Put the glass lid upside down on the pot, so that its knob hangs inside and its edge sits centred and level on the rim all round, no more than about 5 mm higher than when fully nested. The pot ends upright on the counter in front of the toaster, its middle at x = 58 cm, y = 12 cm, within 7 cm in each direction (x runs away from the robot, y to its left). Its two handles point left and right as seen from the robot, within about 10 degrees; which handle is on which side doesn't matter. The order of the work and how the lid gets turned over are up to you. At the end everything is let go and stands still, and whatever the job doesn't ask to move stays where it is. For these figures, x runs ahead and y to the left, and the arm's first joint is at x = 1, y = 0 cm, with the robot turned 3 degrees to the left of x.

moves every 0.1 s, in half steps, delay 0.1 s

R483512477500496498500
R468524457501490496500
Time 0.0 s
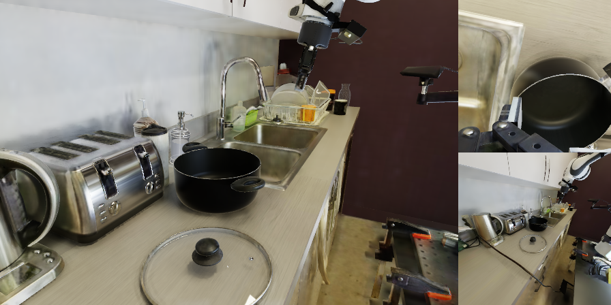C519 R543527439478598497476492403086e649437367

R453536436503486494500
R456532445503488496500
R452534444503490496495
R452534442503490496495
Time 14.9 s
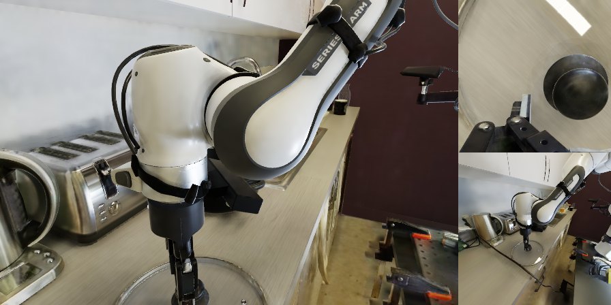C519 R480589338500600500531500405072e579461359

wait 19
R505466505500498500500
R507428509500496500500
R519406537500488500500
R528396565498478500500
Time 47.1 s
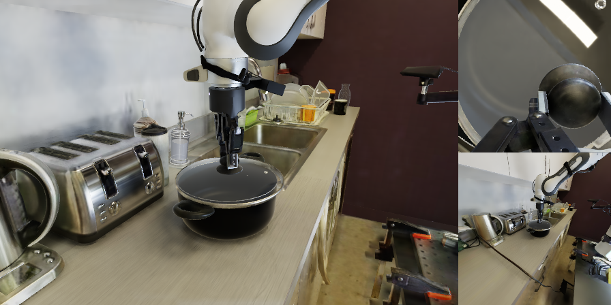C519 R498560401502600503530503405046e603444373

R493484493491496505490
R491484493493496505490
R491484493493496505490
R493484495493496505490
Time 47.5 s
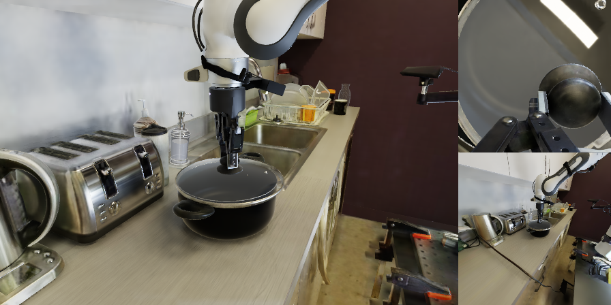C519 R498560401502600502530502405046e603444373

R494486497495498503490
R496486497
R498486498
R499490496
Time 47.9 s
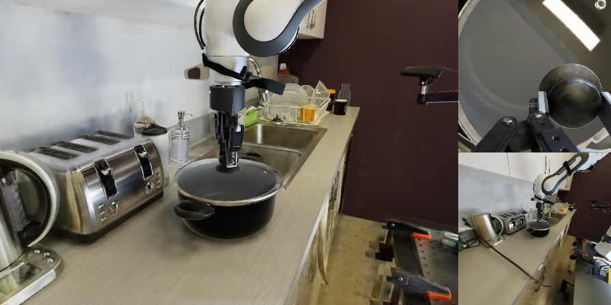C519 R497560401500600500531500405046e603444373

R499494494
hold
hold
R504502501
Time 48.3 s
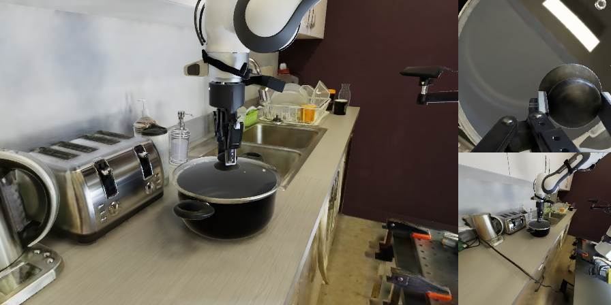C519 R497558400499600500531500405046e604444373

R504502503
R504502501
hold
hold
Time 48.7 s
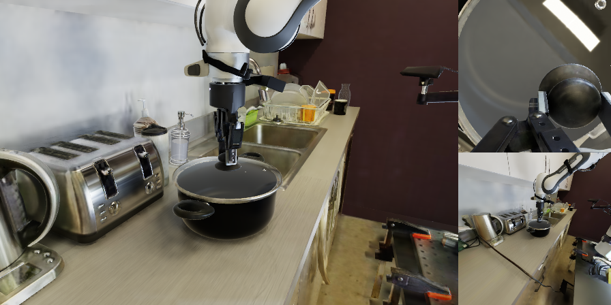C519 R497558401500600500531500405046e604444373

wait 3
R500506498
R503512496
R503516494
R505520495
R505522495
R505522495
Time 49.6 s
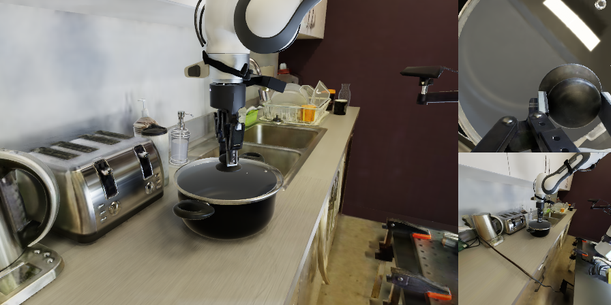C519 R498559400500600500531500405046e604444373

R503520496
R500518498
R498516500502500502526
R496514499502500502526
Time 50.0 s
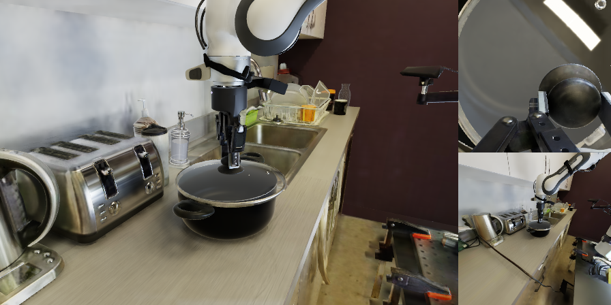C519 R499560400501600499532499405046e604444373

R496514499502500502526
R496512499502500502521
R500514498500502500509
R504516499
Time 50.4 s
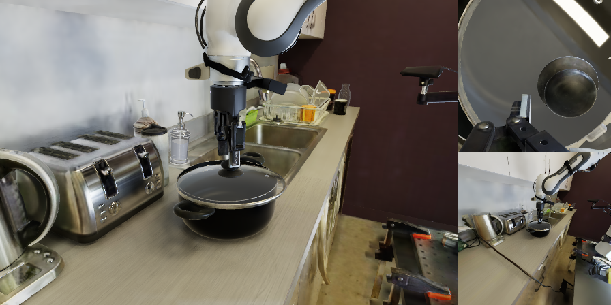C519 R498560400500600500532500405072e604444373

R504514499
R502512498
R500508500
R498504500
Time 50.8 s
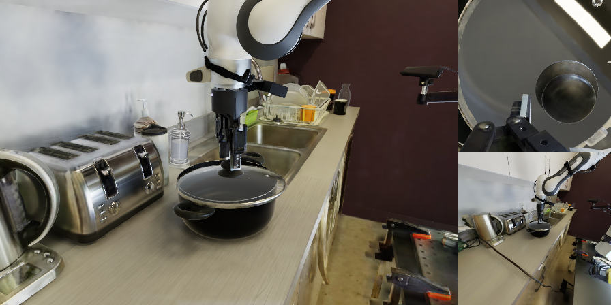C519 R499561399500600500531500405072e604444373

hold
hold
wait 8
R501468496510498504500
R504438488519498507500
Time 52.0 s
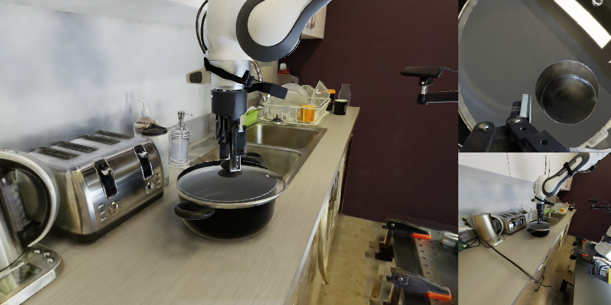C519 R498562399500600500531500405072e604444373

R513436472535498511500
R527442458547498513500
R541464442552498516494
R551486431552496516494
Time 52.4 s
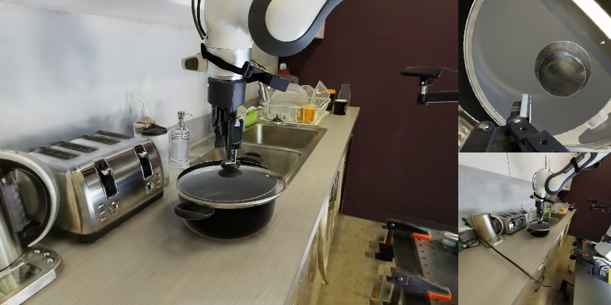C519 R496554396496599515529516406072e607442370

R555498430552496518491
R555500434552496518500
R552498437554496518494
R548494439554496518500
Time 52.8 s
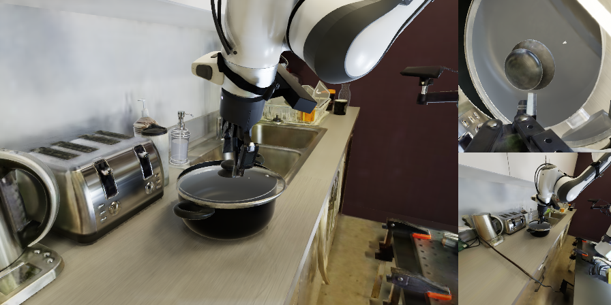C519 R500555384488591540527542413063e613440366

R549490443556496517495
R545484444556496517500
R540486450558496519495
R534492453558496519500
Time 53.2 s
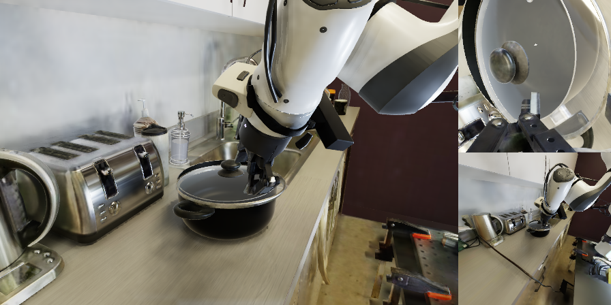C519 R506555373481576562522565427058e614440362

R522510465558496519500
R512526474558496517500
R502540484558496517500
R494548489558496517500
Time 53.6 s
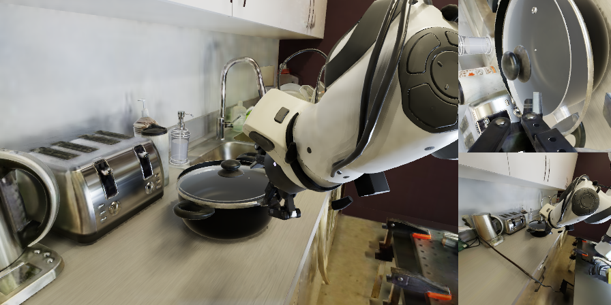C519 R512557366475555580516584448055e609442356

R483534491543496513500
R479530491539494512500
R479522491536494514500
R481514493536494514500
